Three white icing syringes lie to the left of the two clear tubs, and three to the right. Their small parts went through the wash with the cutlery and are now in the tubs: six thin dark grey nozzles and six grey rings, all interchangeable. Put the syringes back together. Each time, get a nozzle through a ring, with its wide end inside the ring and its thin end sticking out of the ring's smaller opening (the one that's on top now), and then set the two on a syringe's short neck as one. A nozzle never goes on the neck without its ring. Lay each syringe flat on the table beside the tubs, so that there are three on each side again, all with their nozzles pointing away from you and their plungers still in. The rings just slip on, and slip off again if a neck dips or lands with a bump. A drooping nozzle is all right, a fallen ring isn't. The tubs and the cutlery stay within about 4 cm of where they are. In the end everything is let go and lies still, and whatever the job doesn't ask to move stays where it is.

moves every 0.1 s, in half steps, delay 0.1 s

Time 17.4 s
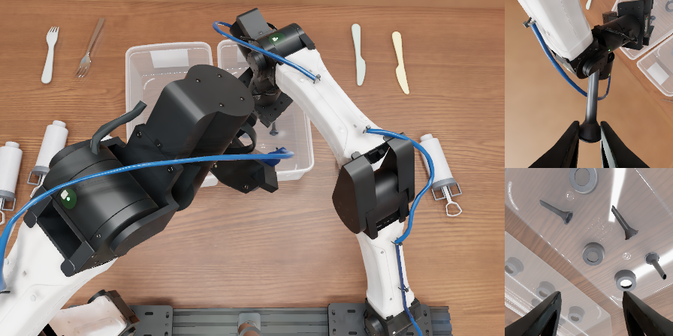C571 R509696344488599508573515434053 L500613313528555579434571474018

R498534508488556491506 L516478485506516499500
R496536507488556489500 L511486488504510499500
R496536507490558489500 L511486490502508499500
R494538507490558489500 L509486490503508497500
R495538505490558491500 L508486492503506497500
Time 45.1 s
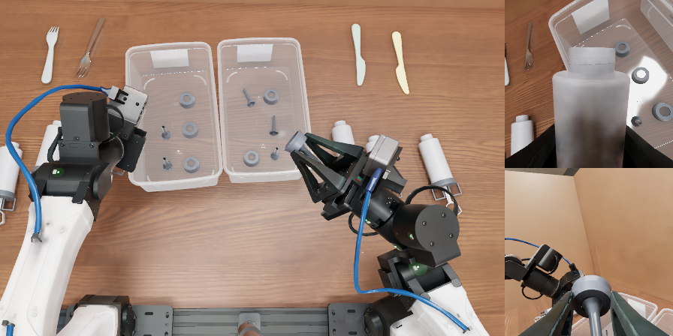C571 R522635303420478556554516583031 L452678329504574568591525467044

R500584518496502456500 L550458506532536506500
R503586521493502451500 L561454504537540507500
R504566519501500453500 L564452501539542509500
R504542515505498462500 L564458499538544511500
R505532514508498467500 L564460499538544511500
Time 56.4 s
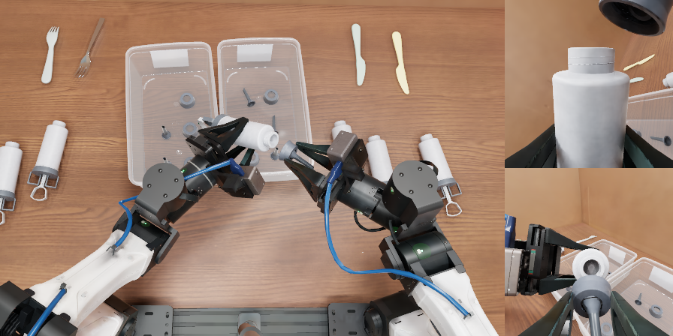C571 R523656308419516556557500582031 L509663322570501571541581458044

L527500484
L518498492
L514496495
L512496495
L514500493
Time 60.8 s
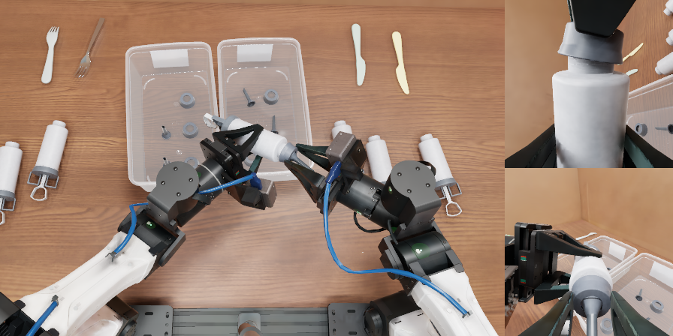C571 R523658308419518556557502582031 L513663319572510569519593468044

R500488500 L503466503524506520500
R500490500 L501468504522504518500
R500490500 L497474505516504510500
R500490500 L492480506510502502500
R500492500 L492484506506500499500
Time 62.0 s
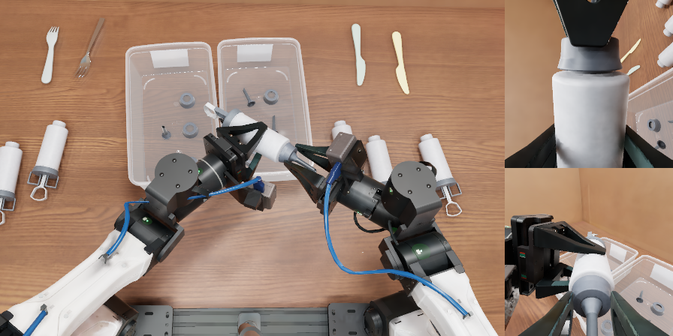C571 R523657308419517556557501582031 L514660319574512566507597475044

L497490505
L497494503
L497496503
L497498503
L497498503
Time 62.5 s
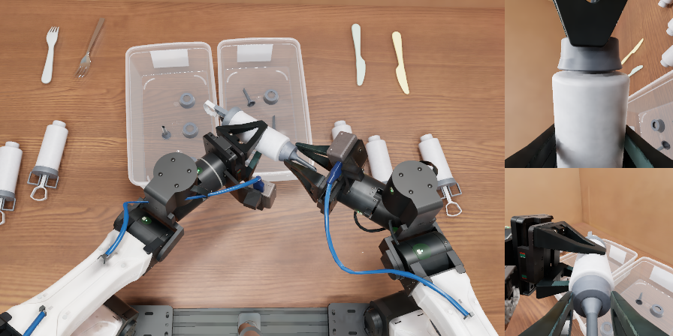C571 R523656308419517556557501582031 L514659319574511566507597477044

L497498503
L497498503
L497498503
L497498503
L497498503
L497498503
L497498503
L497498503
R500502500498500500529 L497498503
R500502500498500500529
R500514500496500499516
R500538500489500495500
R500540502489500495500
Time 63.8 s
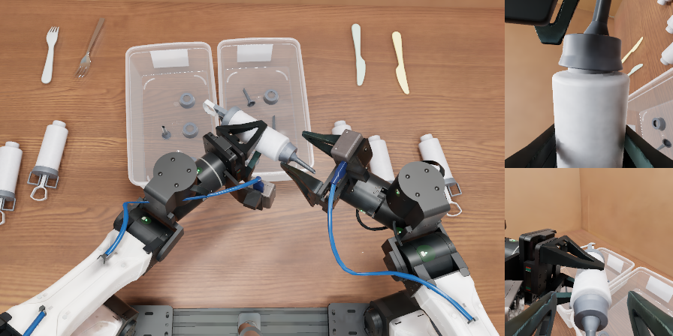C571 R523651308418512557557497582059 L513660319574511567505597478044

R500540502489500495500
R520536486488500497500 L495496503494500492500
R540532473490500498500 L492494506491500486500
R555514460 L488492507488500483500
R556502454505494497500 L490492506486504480500
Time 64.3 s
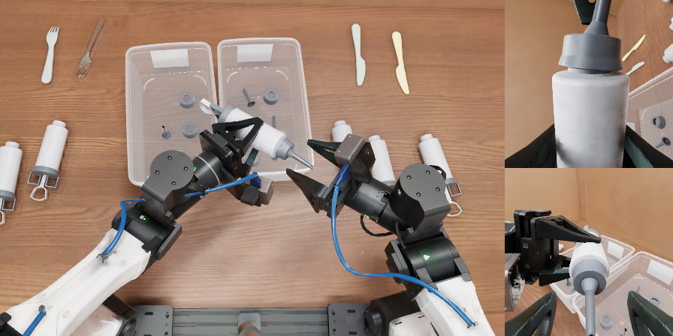C571 R527657306420518558559503581059 L512659321573510568509597476044

R540512473500488490500 L491494504485506478500
R524518495498484483500 L491494504485506478500
R509516529498480475500 L491500502483506477500
R505506557502478467500 L491502502481506477500
R501492546510482476500 L499506498485506484500
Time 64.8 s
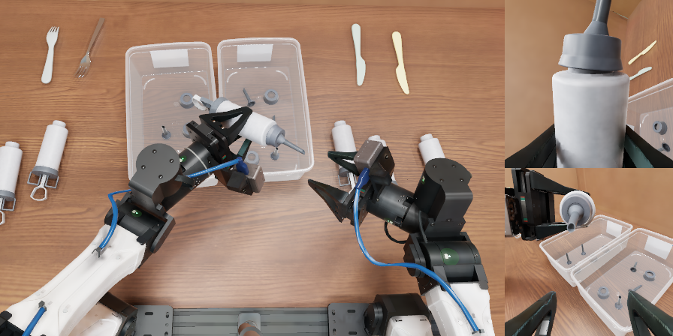C571 R535664305421532552557507582059 L508656324573505569522593470044

R500496551512482474500 L491512496481504485500
R498500559509482471500 L482510498480502483500
R498500565507484473500 L478510499480500483500
R498510569506484468500 L467512498476494480500
R491514572504482466500 L457514498472490479500
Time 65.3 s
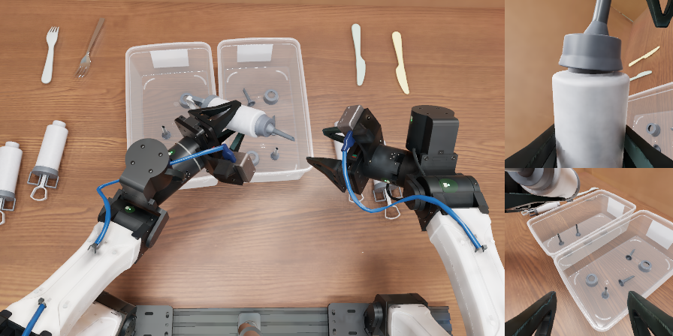C571 R536669317423549541550505587059 L504656326571505570532586461044

R492512566507482471500 L460510496474490479500
R490520566506482468500 L451510496474486479500
R485522568505480464500 L443514496470482480500
R485516560508484469500 L452514494475484484500
R485524562506484466500 L449510498477480484500
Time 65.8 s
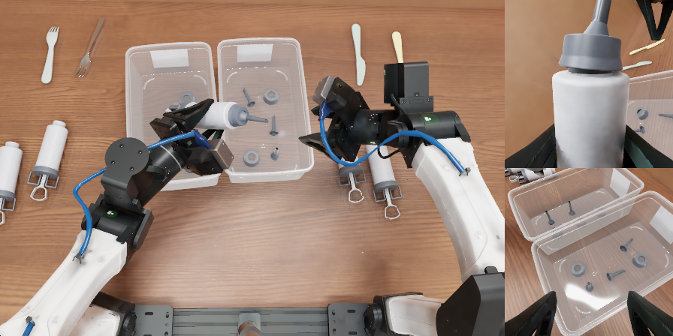C571 R533675329430566529540501592059 L493658328563510577547574452044

R484528564503482464500 L438518499473476485500
R486522558505484470500 L447516499478480488500
R486532558506484468500 L444508501481476487500
R485532562502482466500 L438512501479474487500
R484526556505484472500 L448506504484476490500
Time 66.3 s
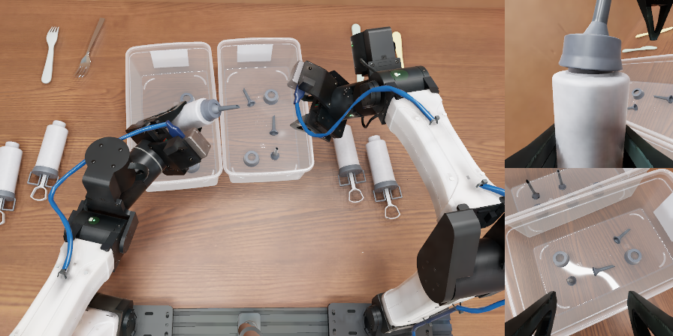C571 R530682339443580520530497595059 L481663329552521583559562447044

R484536558504482468500 L446502503484476488500
R483538560503482464500 L439502504481472487500
R482530555505484470500 L450492504486476488500
R487542554504482468500 L449482508490476489500
R490544559502482466500 L442482509488472489500
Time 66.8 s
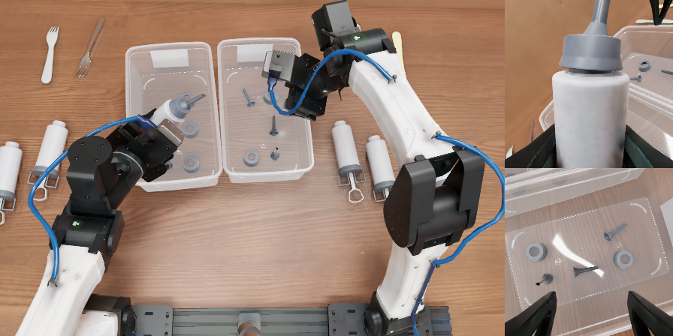C571 R526690349459590512519495598059 L469669329538534586571549450044

R489536555505484470500 L449482506492476490500
R490550551506482468500 L449486506490474489500
R493552556504482466500 L443492507486472488500
R494542550507484473500 L455488508490478489500
R500546541506486475500 L453496509488474489500
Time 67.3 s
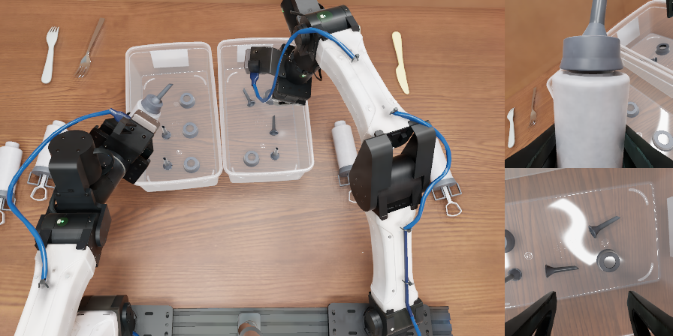C571 R524699360477597509507493599059 L457673329524544586582538458044

R505542538504486476500 L447514508481472485500
R503528532506490483500 L439528506475466484500
R500522518504492491500 L436532507475464484500
R498508508503494495500 L443532507475464484500
R496502507 L447536508473464483500
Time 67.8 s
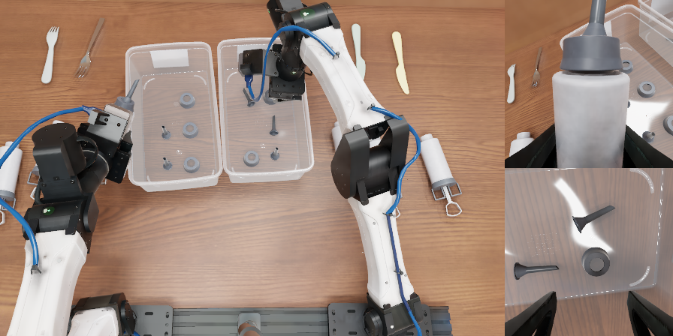C571 R525705364488599508501492600059 L446681329511558580593523470044

R494502507 L453540507473464483500
R494504507 L455542506471464485500
R495506503 L458544504470466487500
R498506501 L459544507470466489500
R500504502 L464548506467468490500
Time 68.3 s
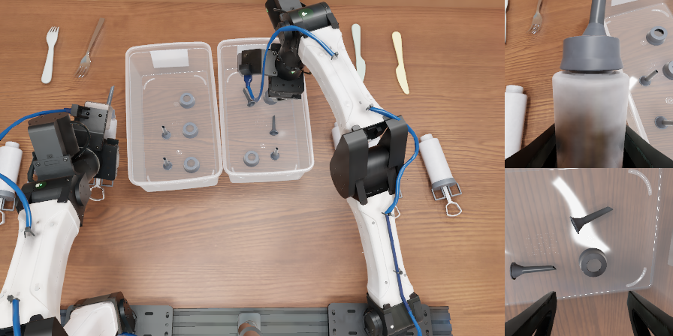C571 R525705365488599509499491600059 L437693327502576564599508488044

L466550506465468491500
L468552507466472494500
L471552507466474494500
L478548507470482497500
L486542507476488498500
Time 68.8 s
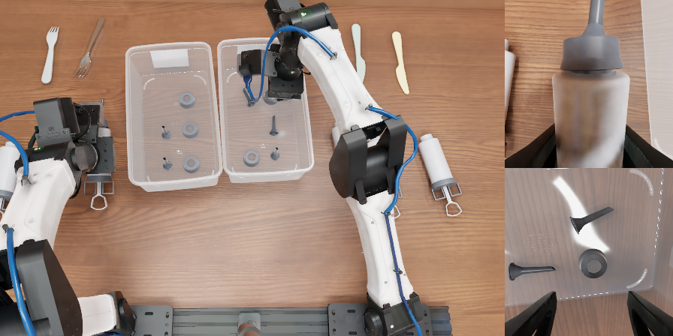C571 R525706365488599509499491600059 L432707326498592540600500505044

L490536508479494501500
L494530507481496502500
L496524507485498501500
L498518508489500502500
L500516508489500502500
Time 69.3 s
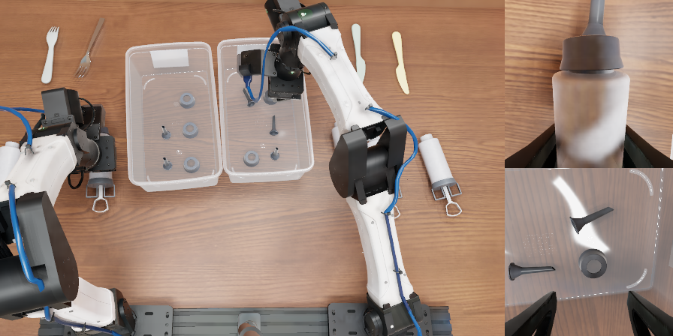C571 R525706365488599509499491600059 L430715326498597526600500509044

L500512508491500502500
L502512507493500502500
L502514507494502501500
L503510505
L505510505
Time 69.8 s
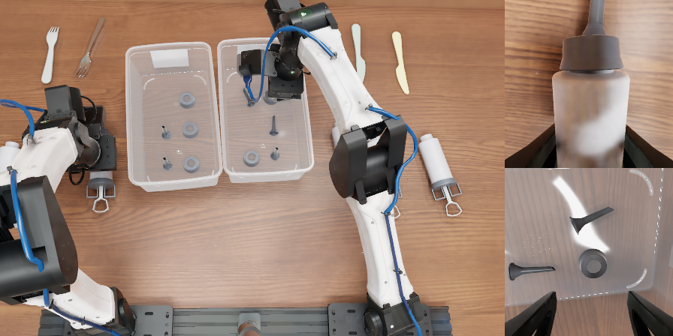C571 R525706365488599509499491600059 L430718326498598520600500510044

L505510505
L505510505
L505510505
L505510505
L505510505
L505508503
L502508499
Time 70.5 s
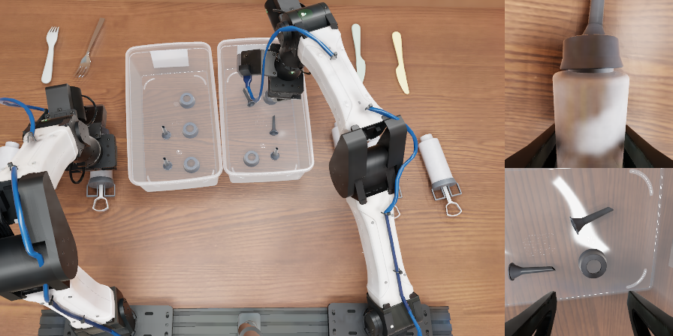C571 R525706365488599509499491600059 L429719327498598520600500510044

L503508497
L503508497
L503506497
L503506495
L503508495
L503508495
L503506495
L503506495
L503506495496500499522
L503506495496500499522
L503500497498500500512
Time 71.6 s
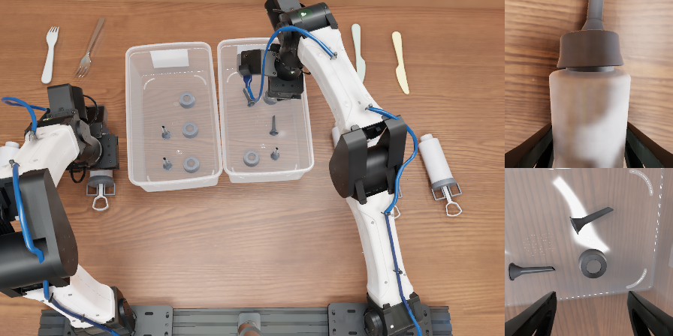C571 R525706365488599509499491600059 L430720327498598519600500509058

L500500500
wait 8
L501478494
L502456490
L501422486
L498388493506500501500
L502356519517500504494
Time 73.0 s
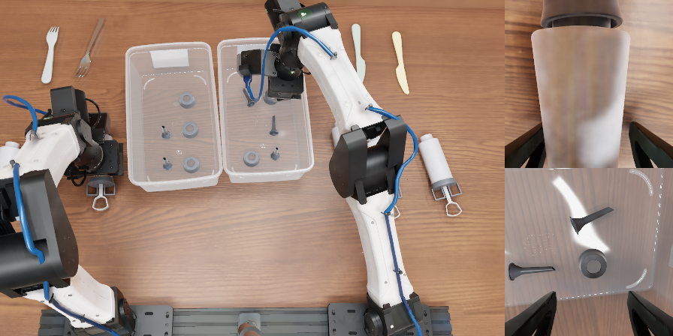C571 R525706365488599509499491600059 L431718321499599510600500509064

L509346531523500506494
L531360534519498505488
L555376536516498504488
L569406539514496503488
L573426538512494503488
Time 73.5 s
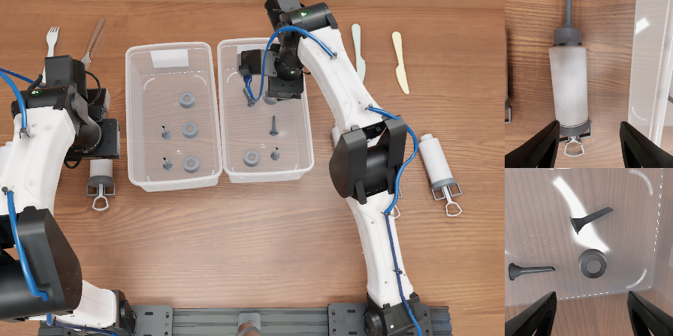C571 R525706365488599509499491600059 L438697325499599514600500507048

L559446529508492502488
L556472530503490503488
L558496533499490504488
L549500526499492504488
L539510524499490504488
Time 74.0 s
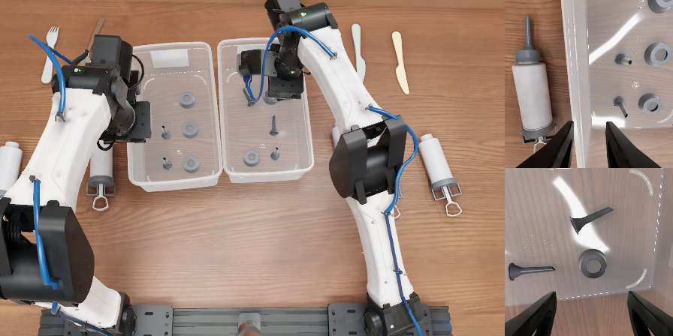C571 R525706365488599509499491600059 L452693331498599514600501506025

L529510526501490504488
L527516525499492504490
L524512527501494502493
L517498525506494501495
L513492524508496502500
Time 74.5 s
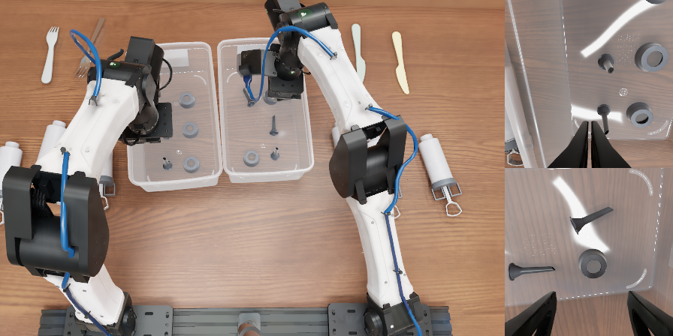C571 R525706365488599509499491600059 L459701333497600507600503509002

L511490523508496502500
L511494523507498504500
L509494521505498503500
L509492521506498501500
L507490522508498502500
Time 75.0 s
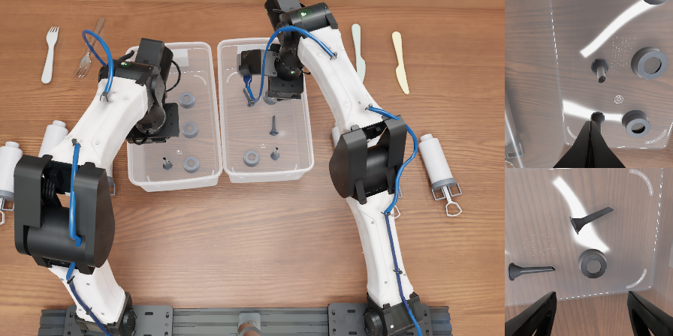C571 R525706365488599509499491600059 L461704334496600506599504510000

L509490523508498502500
L507486520508498502500
L504484517508498502500
L502480517508498502500
L502478517508498502500
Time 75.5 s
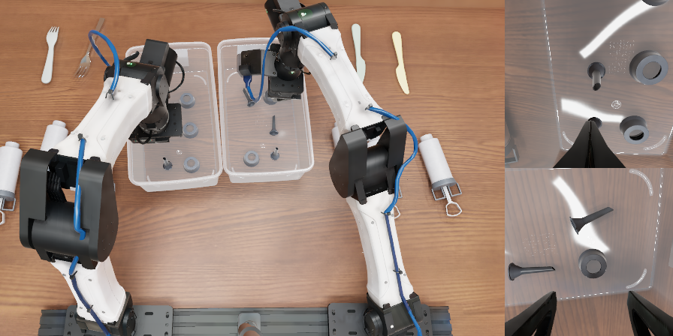C571 R525706365488599509499491600059 L462706335495600505599504510000

L502478517508498502500
L502478517508498502500
L502482511
L499488504
L500492500
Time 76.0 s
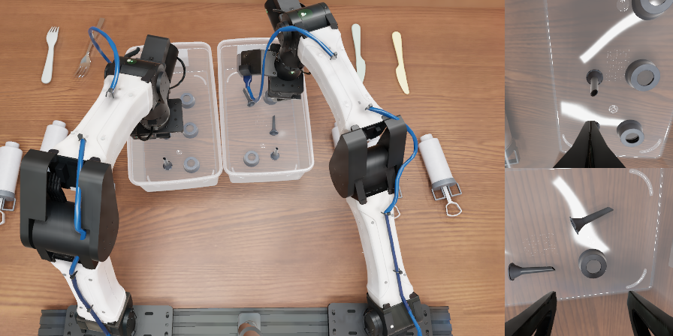C571 R525706365488599509499491600059 L462705337495600508599505511000

L500492500
L500492500
L500492500
L500494500
L500494500
L500494500
L500494500
L500494500
L500496500
L500496500
L500496500
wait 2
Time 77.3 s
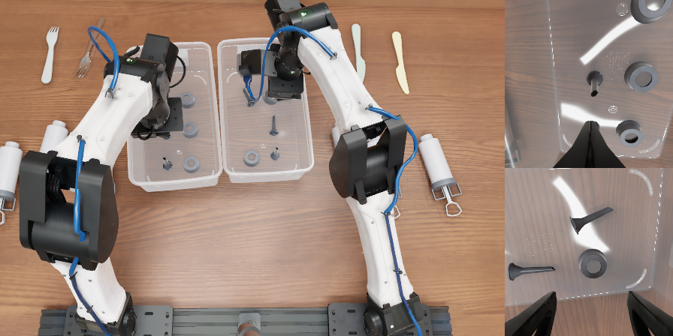C571 R525706365488599509499491600059 L462704337494599509599505512000

hold
L497514495496516499506
L494528490492530500506
L495542486486542499506
L497556487484548500505
L497562487484536498505
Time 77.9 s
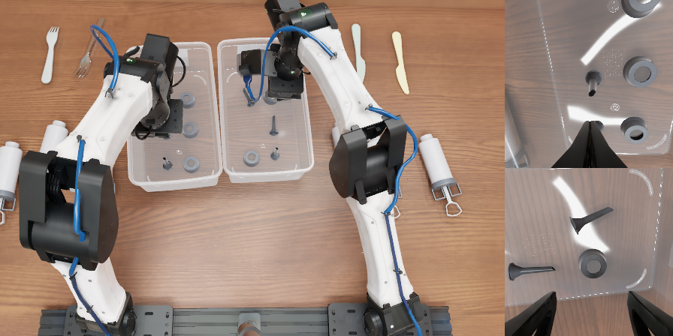C571 R525706365488599509499491600059 L462704337494599510600506498002

L495568486484522498505
L494562490484512498505
L495552497484506498505
L497542505486502499505
L498530516490502498500
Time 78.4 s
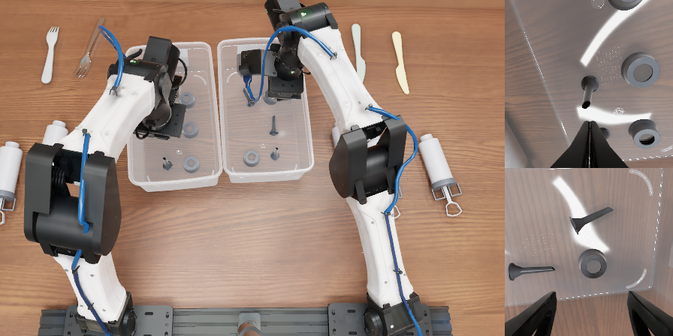C571 R525706365488599509499491600059 L462708339495600508599506486003

L499522522493500496500
L499524520493500496500
L499532520493500496500
L499538522492500498500
L498542524492500498500
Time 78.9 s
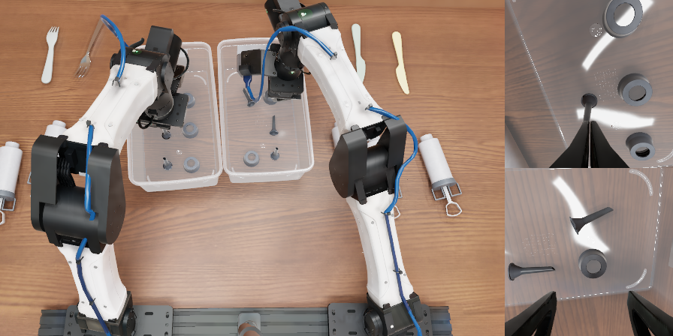C571 R525706365488599509499491600059 L463707344495599510599506485003

L498544524492500498500
L497540514490500498500
L495534505490500498500
L494528501492500498500
L495524495494500501527
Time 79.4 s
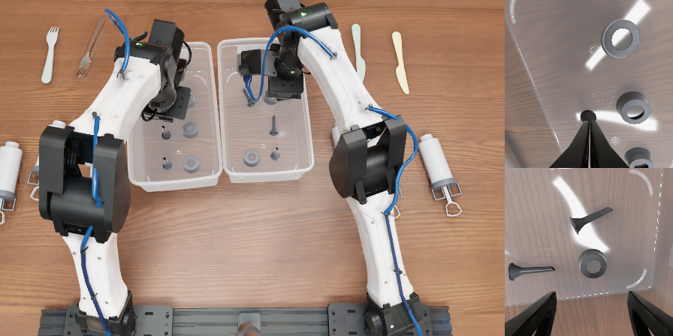C571 R525706365488599509499491600059 L464708348495599511599506485003

L497522489493500504527
L496518483492500508513
L499514479493500511500
L499510479495500513500
L500506475497498514500
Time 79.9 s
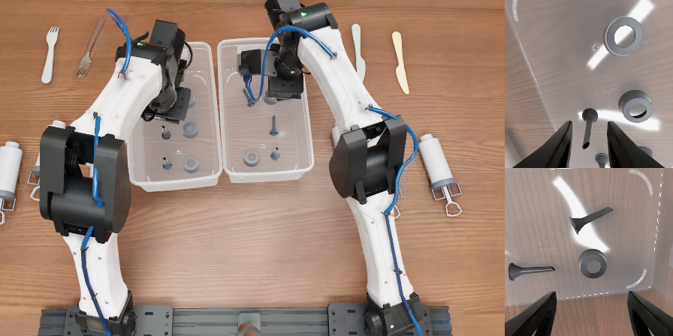C571 R525706365488599509499491600059 L464708348493599511598509485029

L497506479498498510500
L493508480496498507500
L492512484495498505500
L492514482493498502500
L494516482493498502500
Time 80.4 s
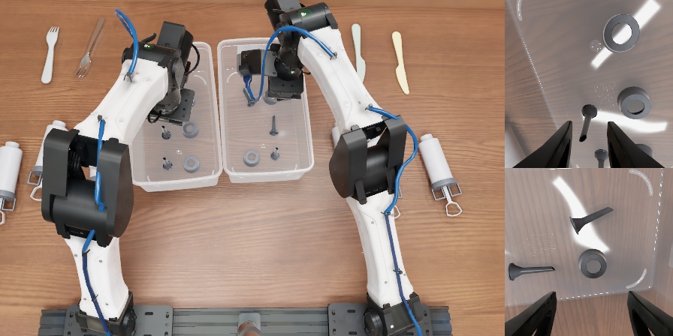C571 R525706365488599509499491600059 L465707347489599512598513485029

L494516482493498502500
L495512486
L498508491
L499504496
L499504498
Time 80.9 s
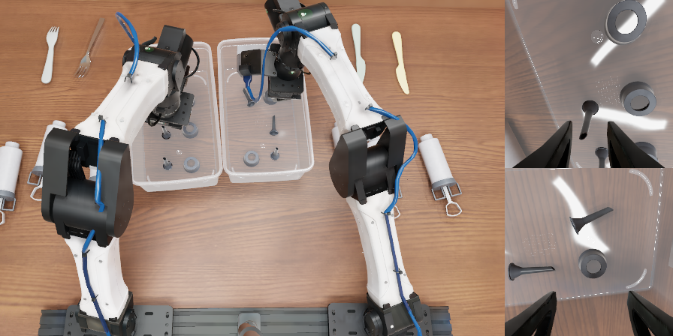C571 R525706365488599509499491600059 L464708345488599510598513486030

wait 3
L492494484499500496500
L483484467498500493500
L487480460498500489494
L490480465501500486494
L495488476501502488488
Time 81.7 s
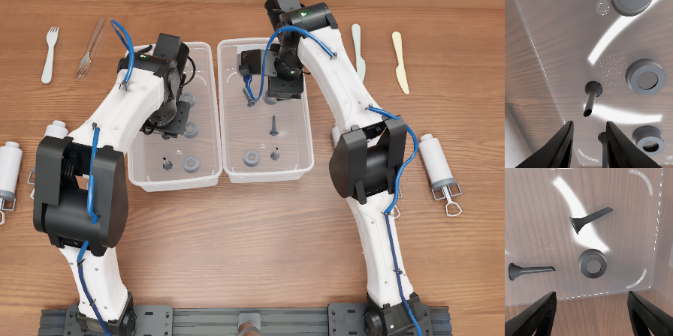C571 R525706365488599509499491600059 L462707339488599507598513486026

L499508487500502490488
L500518498502502492489
L500520500502502492492
L500512502501502494500
L500510508503502495500
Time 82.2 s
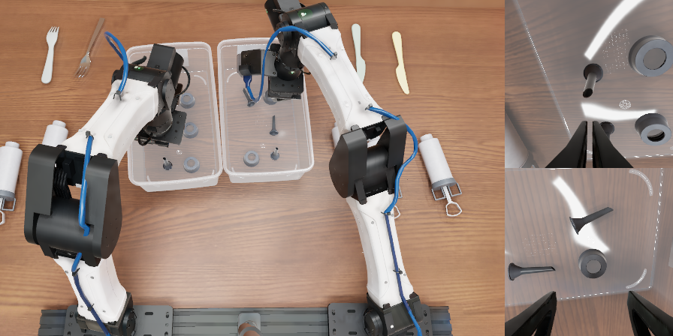C571 R525706365488599509499491600059 L461709335490599505598510485005

L501512513503500495500
L502516511501500494500
L500520510
L500522508
L501520506
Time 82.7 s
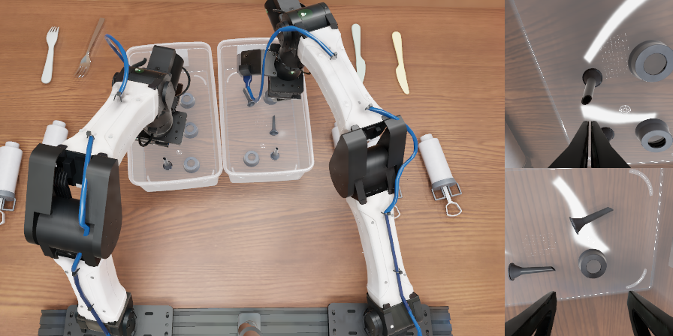C571 R525706365488599509499491600059 L462710336491599508598510486004

L499520504
L499520504
L499520504
L499518504
L500518502
L500514500
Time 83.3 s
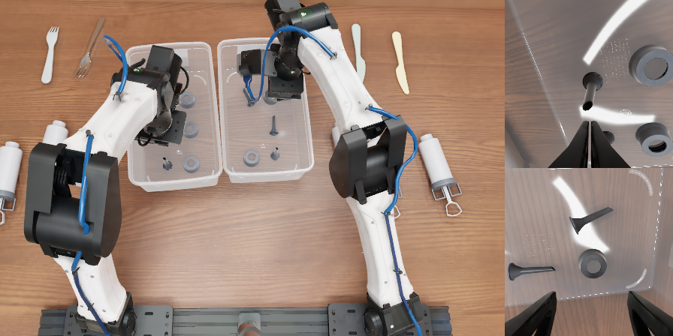C571 R525706365488599509499491600059 L461711336492599508599509486004

L501508502
hold
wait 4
L500496508
L502496517
L504492528
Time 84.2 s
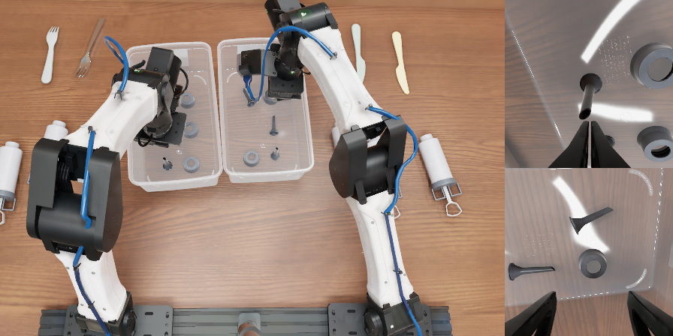C571 R525706365488599509499491600059 L462714336493600506599508485004

L504484536
L505480538
L504482534
L506490534
L506494534504500501500
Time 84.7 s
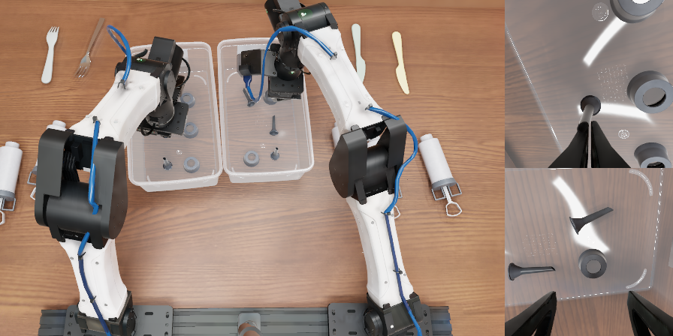C571 R525706365488599509499491600059 L462713342493600507599508486004

L506498536
L504498534
L504496534
L503494532
L503486523
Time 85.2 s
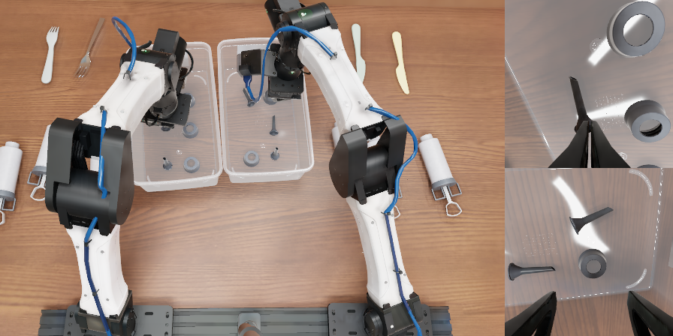C571 R525706365488599509499491600059 L464715348493599507599508486004

L501480515
L501474502
L501472494503500505500
L503466488504500507500
L504460483506500508500
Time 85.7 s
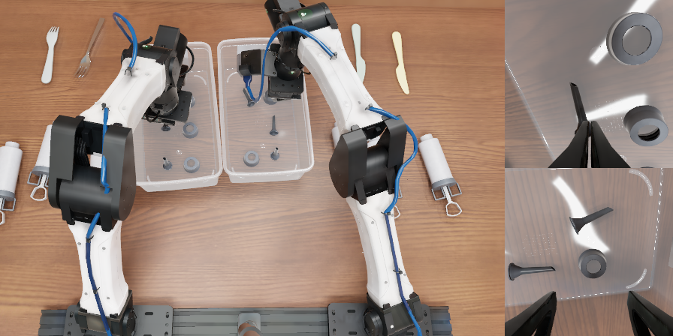C571 R525706365488599509499491600059 L464715349493600506599508486004

L504456476506500510526
L504450474508500510526
L506452483508500508513
L505458489509500506500
L502466492507500506500
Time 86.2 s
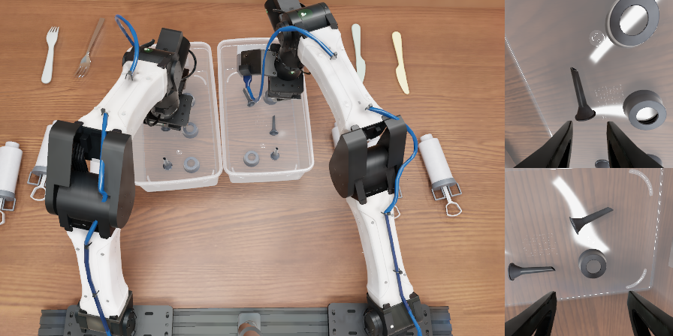C571 R525706365488599509499491600059 L464713346490599507598511485029

L502468492505500505500
L504466493505500505500
L505466495507500504500
L504470499508500502500
L502482499
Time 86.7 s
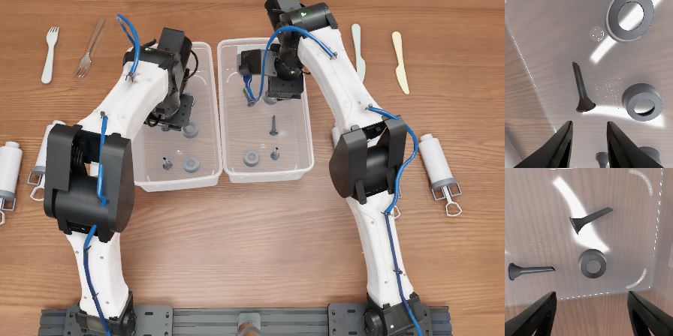C571 R525706365488599509499491600059 L464710345489599508598513485029

L499496498
L499504496
L501506496
L501504496
hold
